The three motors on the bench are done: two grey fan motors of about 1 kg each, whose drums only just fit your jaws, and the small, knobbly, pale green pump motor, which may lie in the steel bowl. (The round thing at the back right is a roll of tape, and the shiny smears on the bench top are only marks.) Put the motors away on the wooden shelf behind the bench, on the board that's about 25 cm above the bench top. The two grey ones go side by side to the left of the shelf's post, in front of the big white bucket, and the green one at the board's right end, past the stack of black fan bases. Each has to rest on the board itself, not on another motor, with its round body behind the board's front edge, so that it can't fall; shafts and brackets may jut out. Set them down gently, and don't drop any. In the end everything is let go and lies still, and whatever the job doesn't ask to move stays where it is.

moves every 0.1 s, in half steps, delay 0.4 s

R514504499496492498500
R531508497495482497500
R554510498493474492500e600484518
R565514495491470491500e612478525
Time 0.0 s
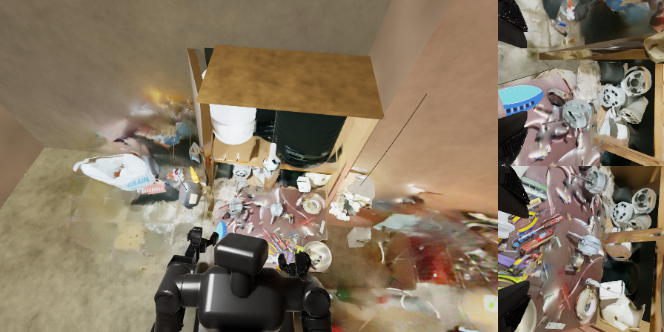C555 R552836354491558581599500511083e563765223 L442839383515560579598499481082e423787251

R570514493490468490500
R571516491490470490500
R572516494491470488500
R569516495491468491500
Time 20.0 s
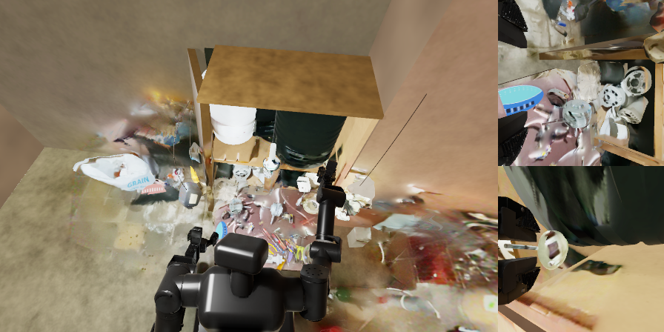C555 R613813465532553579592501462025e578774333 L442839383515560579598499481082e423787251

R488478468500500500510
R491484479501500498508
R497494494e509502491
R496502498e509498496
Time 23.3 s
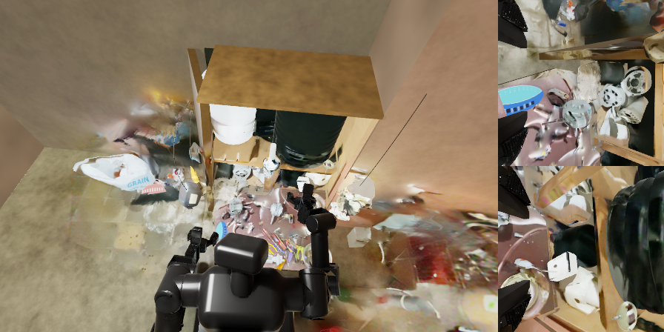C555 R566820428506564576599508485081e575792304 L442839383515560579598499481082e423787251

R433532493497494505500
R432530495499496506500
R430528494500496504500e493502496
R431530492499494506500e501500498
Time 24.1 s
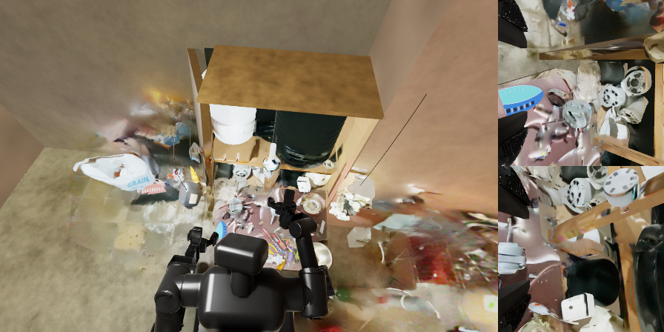C555 R539831426496564577598516492081e568795301 L442839383515560579598499481082e423787251

R430530494500496504500e498498508
R438530493499494502500
R435528494500494504500
R431526496501496507500
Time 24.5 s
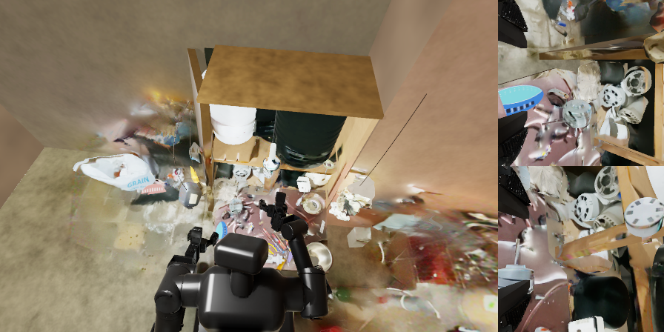C555 R526835425491563577598520496081e566795301 L442839383515560579598499481082e423787251

R430528494499494506500e488498514
R434528496500494504500e494496519
R437528497501494503500
R435528494500494504500
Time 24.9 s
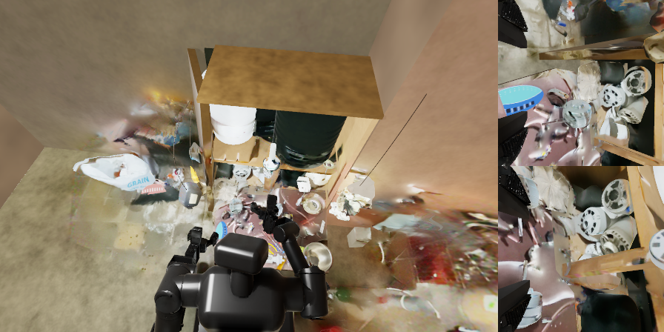C555 R513841424486563577597523499081e564795303 L442839383515560579598499481082e423787251

R430526494499494506500
R432528495500496504500e482494524
R435526494500496504500e487492527
R446530502499494502500
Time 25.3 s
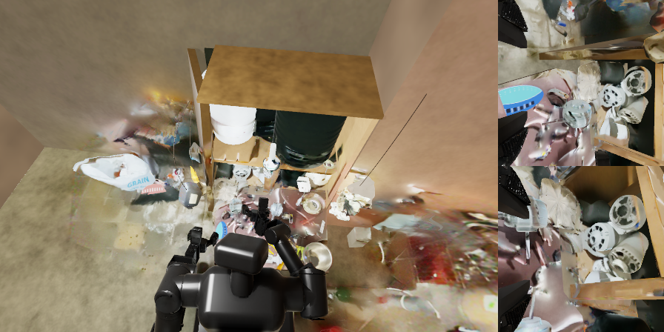C555 R500846423481562576597526503081e560795305 L442839383515560579598499481082e423787251

R455532512
R461526513501498503500
R470524509e489490528
R479518505e501488530
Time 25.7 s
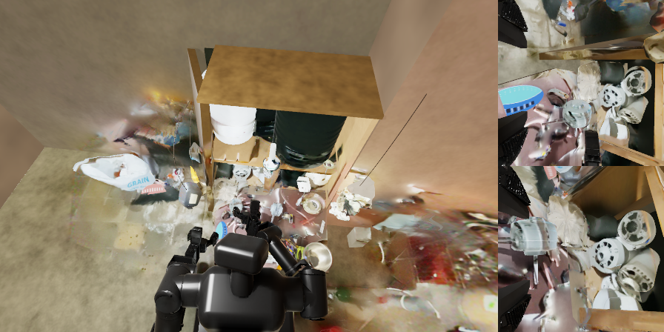C555 R488852422477562575595529506081e555794309 L442839383515560579598499481082e423787251

R490514510
R493514512
R491514511
R490510510e499490522
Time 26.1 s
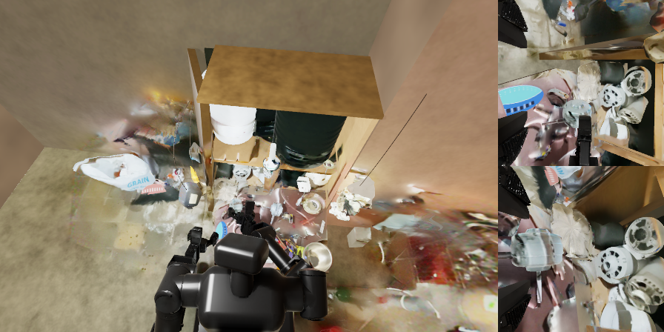C555 R481856424475561575595531506081e551793313 L442839383515560579598499481082e423787251

R492510510e503488527
R498510512
R498510508500498500500
R495504504
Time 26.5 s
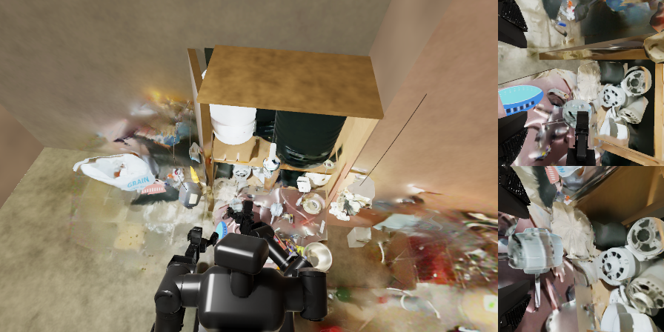C555 R479859426475561575595532506081e550792317 L442839383515560579598499481082e423787251

R496500503
R496498503
R496498503
R496498503
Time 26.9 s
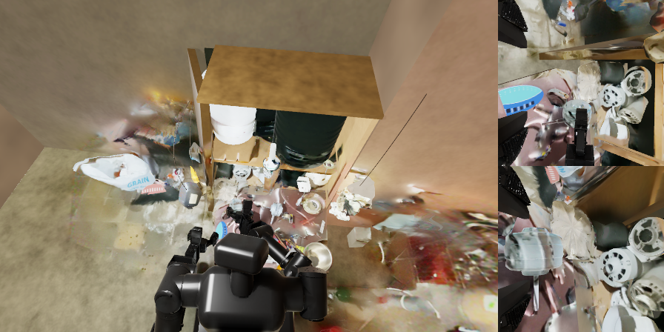C555 R479861427475561575595531507081e549790320 L442839383515560579598499481082e423787251

R497498501
hold
hold
hold
R499506506494496499500
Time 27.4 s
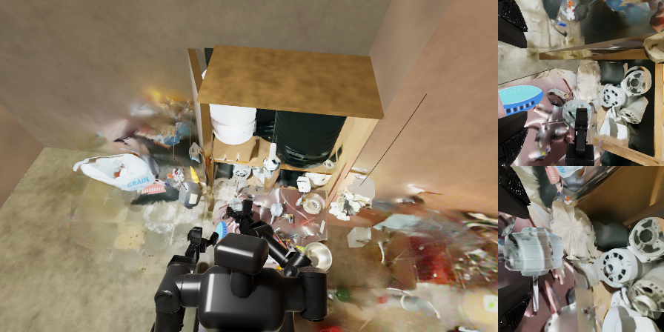C555 R479861427474561575595531507081e549790321 L442839383515560579598499481082e423787251

R498514512488492500500
R501516523488494500500
R501520523491496500500
R499520518492496498500e486474538
R501512510e498480529
R503508511
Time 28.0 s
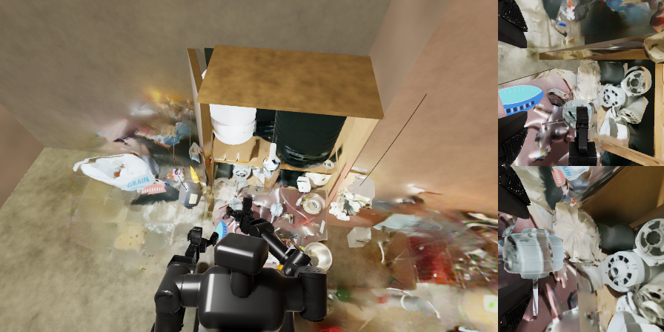C555 R478863430471565570594532509081e548787324 L442839383515560579598499481082e423787251

R502512508
R500514509
R496510511
R500510512
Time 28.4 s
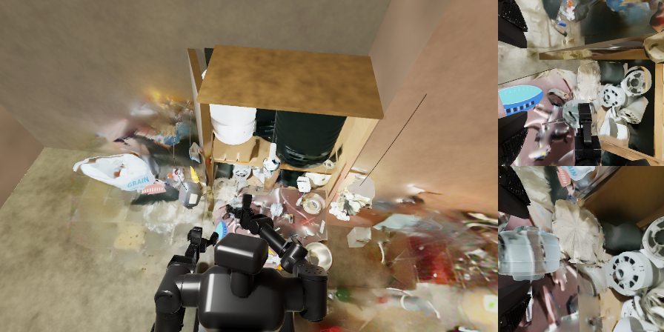C555 R477865432470568567594532510081e545783330 L442839383515560579598499481082e423787251

R501508510
R503506504502498496460
R505502503503496495460
R503502499501500498460
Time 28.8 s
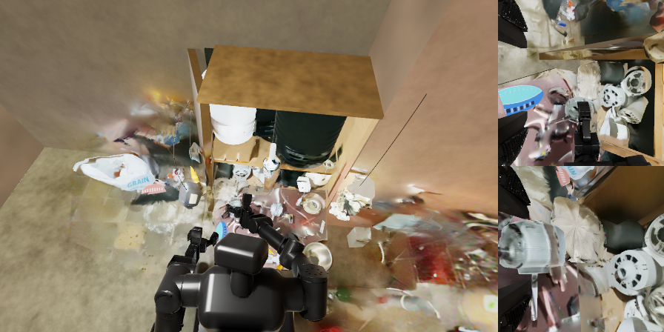C555 R476867434470568567594534508081e544780334 L442839383515560579598499481082e423787251

R505506498499500497460
R505506498499500497460
R505504498499500497460
R505504498
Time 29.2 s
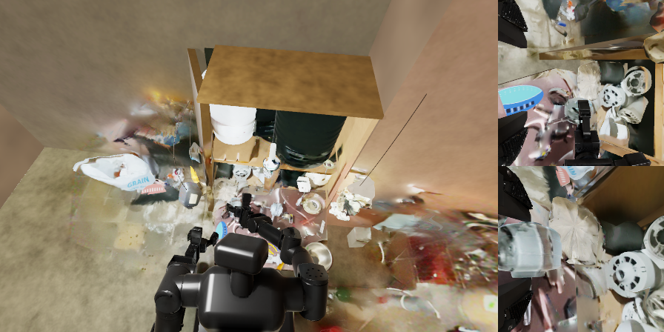C555 R476867435470567567594533510075e543777337 L442839383515560579598499481082e423787251

R505504498
R503504499
R503504499
R503504499
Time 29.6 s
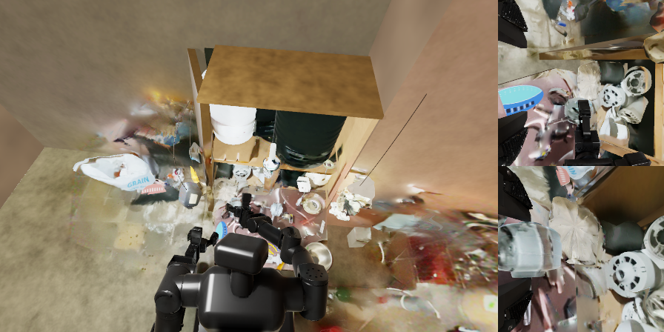C555 R476867435470567567594533510075e543777337 L442839383515560579598499481082e423787251

R503504499
R503504499
R503504499e501506494
R503504499e500508491
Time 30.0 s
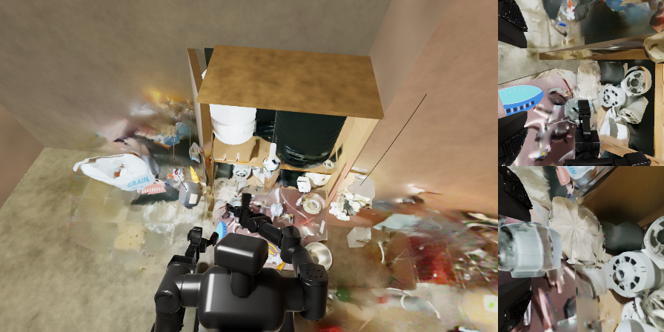C555 R476867435470568567594532510075e543777338 L442839383515560579598499481082e423787251

R503504499e500508491
R503504499e500508491
R503504499e500508491
R503504499e500508491
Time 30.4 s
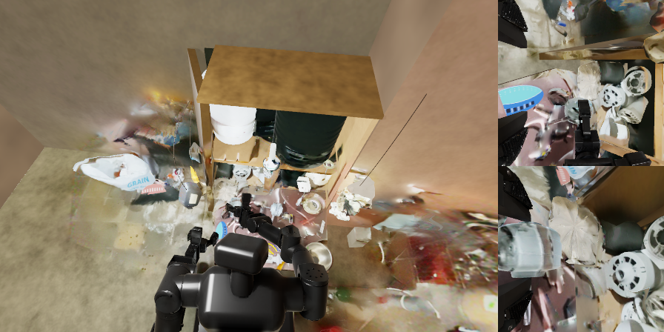C555 R476867435470568567594532510075e543776338 L442839383515560579598499481082e423787251

R503504499500500500514
R503504499500500500508
R504504497500500500506
hold
R497496501
R496496503
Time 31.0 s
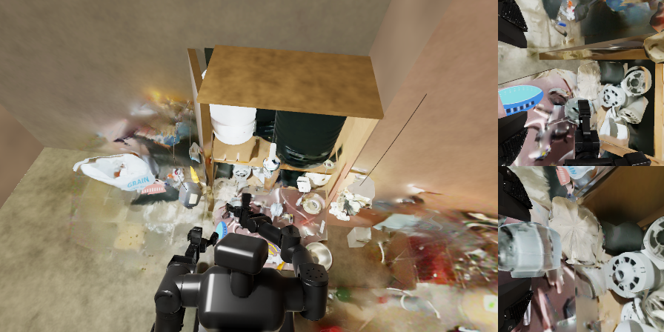C555 R476868435470567568594531510079e543776338 L442839383515560579598499481082e423787251

R496496503
R496496503
R497496501
R497496501
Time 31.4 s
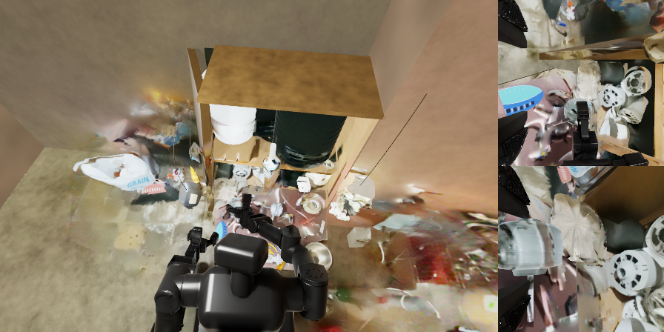C555 R477868434470568567594531510082e543776338 L442839383515560579598499481082e423787251

R497496501
R497498501
hold
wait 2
R506482485
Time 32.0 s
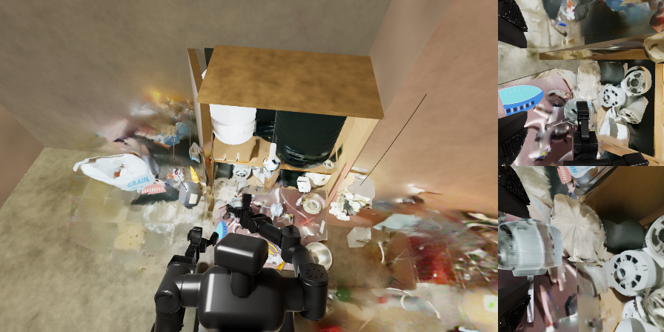C555 R477868434470568567594532510082e547777338 L442839383515560579598499481082e423787251

R513466468
R524452452499500502500
R527442439497500501500
R540452452496502498500
R546466466496504498500
R547480478497504496500
R553488486496506495500
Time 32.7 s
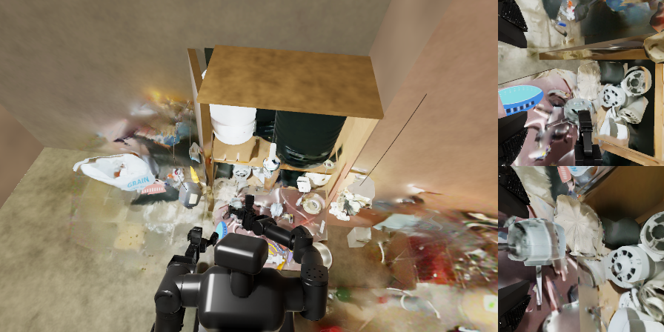C555 R484860427473569567595530508082e560777336 L442839383515560579598499481082e423787251

R562494491493506492500
R563496498495506493500e532498483
R562494500497508494500e530500482
R566498496495510493500
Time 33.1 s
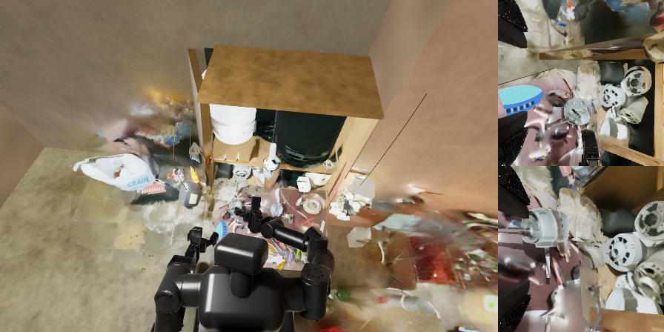C555 R494855422477571567596527503082e573775334 L442839383515560579598499481082e423787251

R561498497495508493500
R562496500495506493500
R567494498495506493500
R566496500496508491500
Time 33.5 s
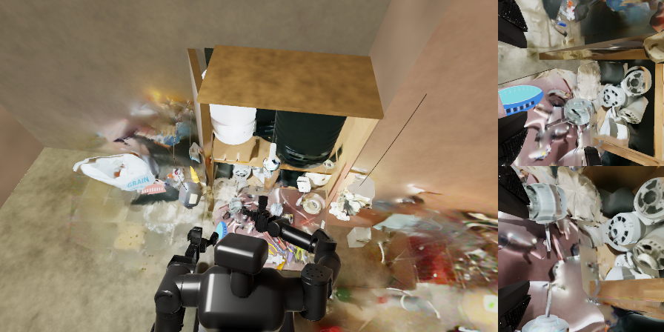C555 R508855421486575565598521497082e580774332 L442839383515560579598499481082e423787251

R564496501496508491500e522496485
R564496499495508493500e523496483
R565498497495508493500
R554508502497506494500
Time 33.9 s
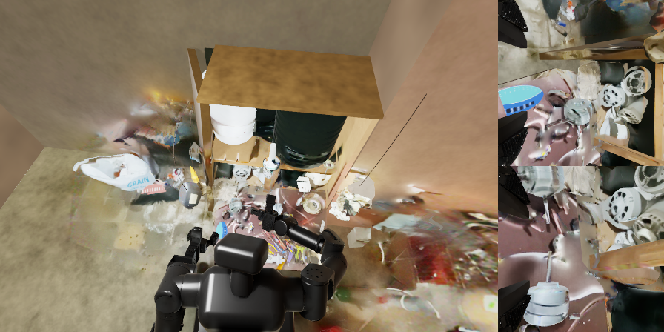C555 R522855421494578563598515491082e586771330 L442839383515560579598499481082e423787251

R542514507496504495500
R541518509496504495500
R536514509498504495500
R525510505
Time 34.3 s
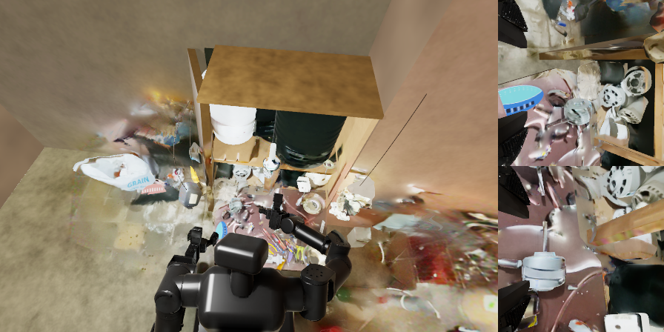C555 R533855421500580560598510486082e590770328 L442839383515560579598499481082e423787251

R515512506
R510516508
R503516506
R500514504
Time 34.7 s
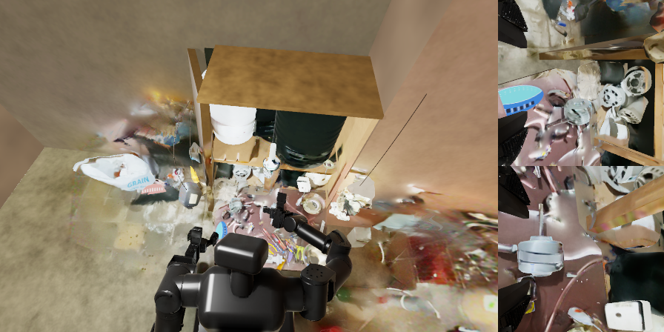C555 R539857422504581559598508483082e590770328 L442839383515560579598499481082e423787251

R502514505
R503514506498502499500
R500510504
R499504502
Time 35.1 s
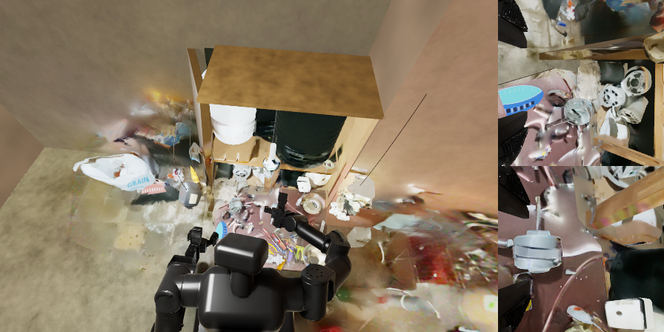C555 R541860424504581559598507483082e589770329 L442839383515560579598499481082e423787251

hold
hold
hold
R500516509500498500500
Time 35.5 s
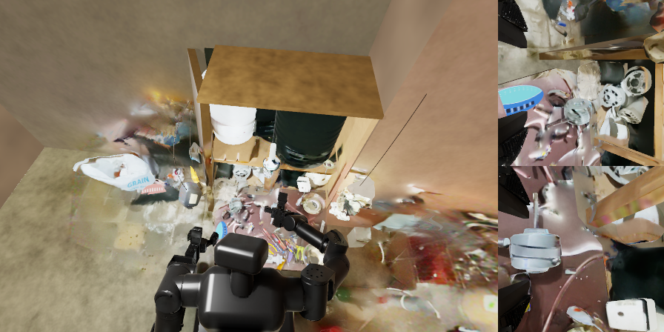C555 R541862425505581559598507482082e587771330 L442839383515560579598499481082e423787251

R502528517501496498500
R505522512
R506520510
R502518513
R503518511500498500500
R504514509
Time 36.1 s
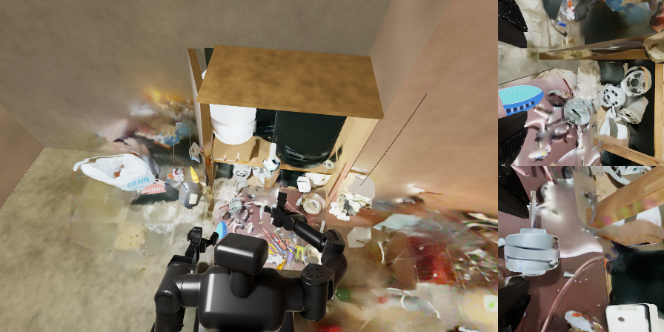C555 R541865427504581559598506484082e585771331 L442839383515560579598499481082e423787251

R505512507
R501512507
R500512509
R501512510
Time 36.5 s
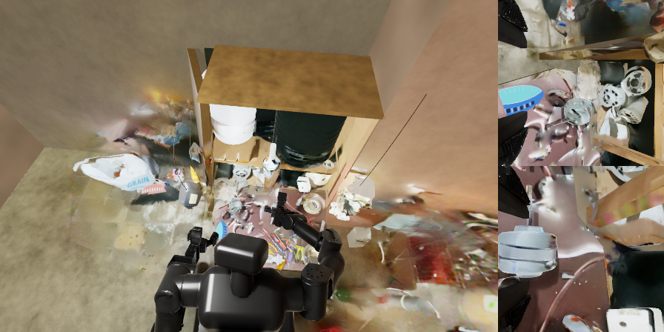C555 R542869429504581559599507485082e582772332 L442839383515560579598499481082e423787251

R501510507
R503506504500500500460
R500502500500500500460
R501500498500500500460
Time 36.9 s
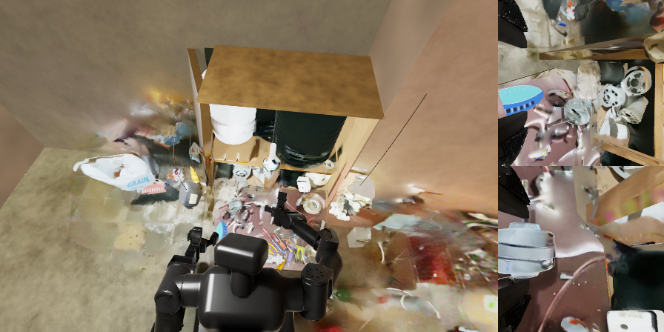C555 R542871431504581559599507485082e580773333 L442839383515560579598499481082e423787251

R500500500500500500460
R500500500500500500460
R501500498500500500460
hold
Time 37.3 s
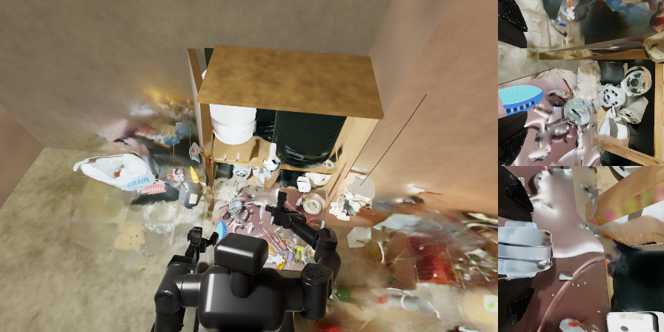C555 R542872431504581559599507485071e579773334 L442839383515560579598499481082e423787251

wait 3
R500476500
R500452500
R483436498503510499490
R464428494506522501490
R441452479506528506490
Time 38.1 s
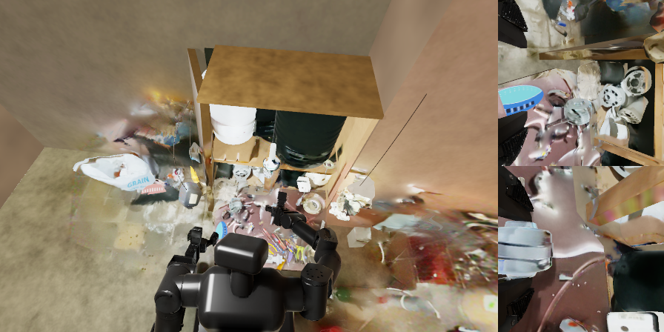C555 R542872429504582558599506485071e580773333 L442839383515560579598499481082e423787251

R438480463504530505490
R438494459503532504490
R443494466503530504490e447542480
R460490485505520503490e460530485
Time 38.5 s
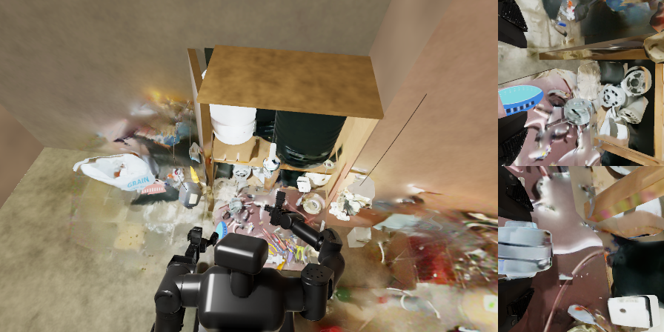C555 R539863425513581557596504471071e581774331 L442839383515560579598499481082e423787251

R479504497505512503490
R495514504504508502490
R494518503502506501490
R493506505
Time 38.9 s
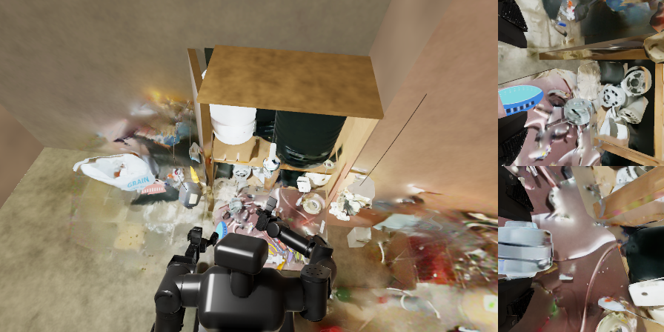C555 R528864416523582553589505454071e574781328 L442839383515560579598499481082e423787251

R494500511
R498502512
R498500512
R497500510
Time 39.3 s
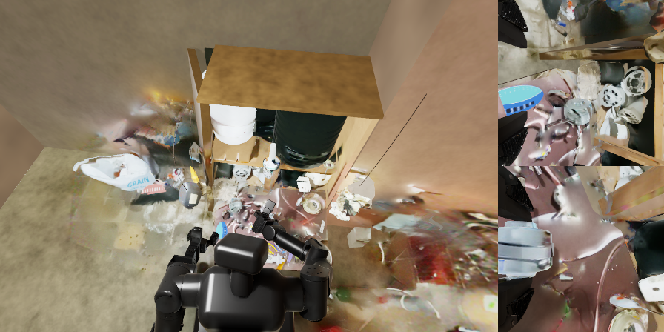C555 R528868414525582552587505450071e570783326 L442839383515560579598499481082e423787251

R496500511
R496500511
R495500509
R495502509
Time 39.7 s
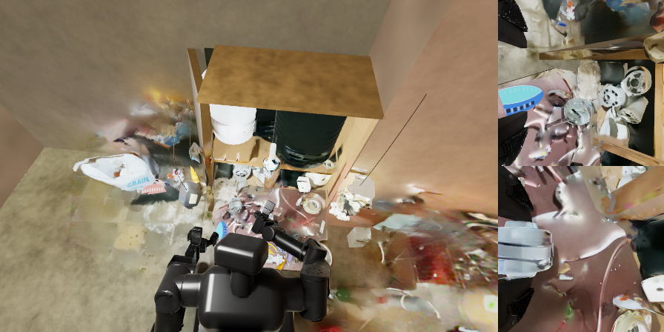C555 R528870415525582552587505450071e568783326 L442839383515560579598499481082e423787251

R495502509
R494502506
R495502504502500501514
R495502504502500501512
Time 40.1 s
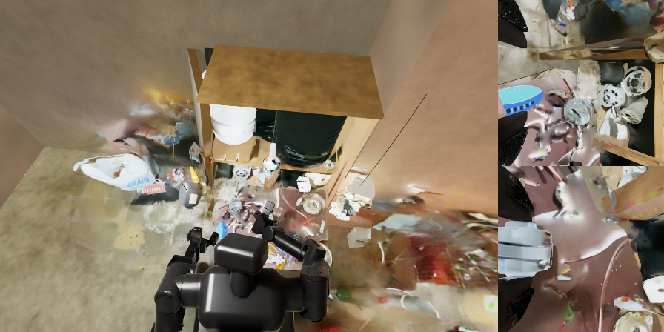C555 R528871415525581553587505450071e567784326 L442839383515560579598499481082e423787251

R496502503502500501510
R498502499500500500506
hold
hold
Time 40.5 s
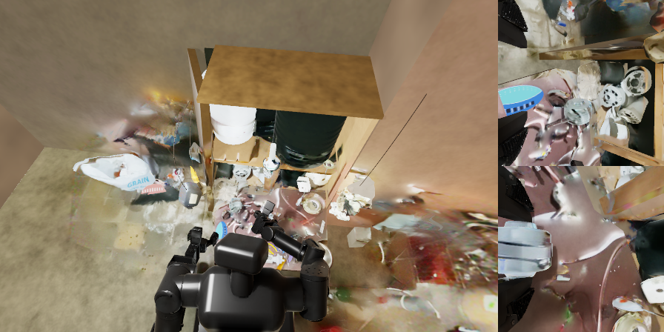C555 R527871416525581554586506450076e567784326 L442839383515560579598499481082e423787251

hold
hold
hold
hold
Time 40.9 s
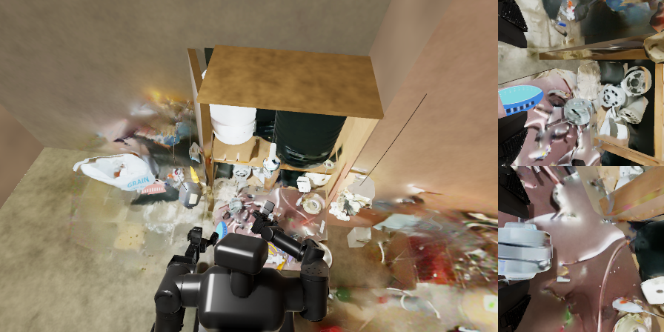C555 R527872416525580554586506450082e567784326 L442839383515560579598499481082e422787251

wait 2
R493480487
R487460474
R488446464 Le468494505
R494442458 Le458492506
R496450461502498501500
R511458460504494500500
R530462455505492498500
R534468455504494497500 Le459492507
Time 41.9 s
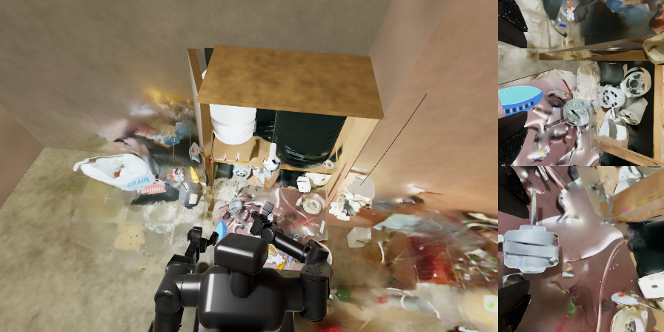C555 R526862409526581553586505450082e573783324 L442838383515559579598500482082e420787251

R533472457504492497500 L517498507500502500500e457498520
R541474454505492496500e557488454 L535498515499506502500
R546480457505494496500e554488452 L540496518500506500500
R542480457504494497500 L549494523500508500500
